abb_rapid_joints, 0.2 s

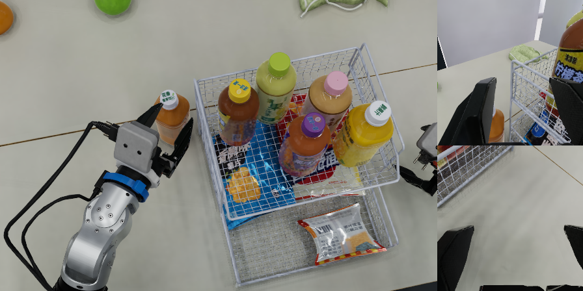R joints -27 -54 -6 43 7 0 63, 316 -343 62, 66 34 -67, 60 -77 21, 82. L joints -49 45 -9 -15 -59 42 -4, 387 58 253, 76 -64 -11, -64 -76 1, 47. Camera 90 60 942, 33 -7 -94, -22 -98 0
T_ROB_R: MoveAbsJ [-27.4,-54.0,-6.4,43.2,7.3,0.0,62.9], vmax, fine, tool0;
T_ROB_R: g_MoveTo 81.8;
T_ROB_L: MoveAbsJ [-48.5,45.3,-8.9,-14.7,-58.7,41.7,-4.3], vmax, fine, tool0;
T_ROB_L: g_MoveTo 46.7;

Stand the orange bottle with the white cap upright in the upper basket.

T_ROB_L: MoveAbsJ [-45.5,43.6,-11.9,-6.0,-50.5,31.6,-11.2], vmax, fine, tool0;
T_ROB_L: g_MoveTo 47.1;
